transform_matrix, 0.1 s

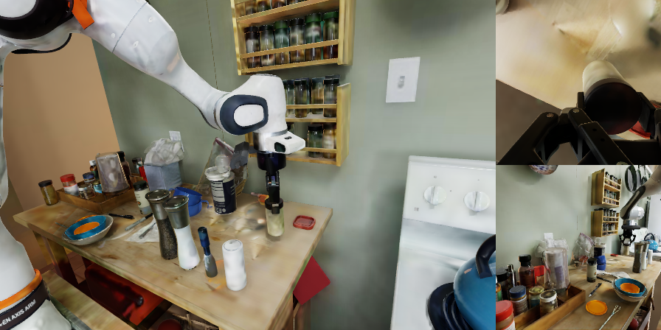R 511 -301 125, 0 0 -100, 87 49 0, 51. Camera -53 -612 467, 78 54 -32, 54 -84 -9
matrix: -0.492 0.871 -0.002 0.511 0.871 0.492 0.004 -0.301 0.004 0.000 -1.000 0.125; gripper: 0.051

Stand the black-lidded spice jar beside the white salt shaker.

matrix: -0.497 0.868 -0.007 0.511 0.868 0.497 0.002 -0.302 0.005 -0.005 -1.000 0.127; gripper: 0.012
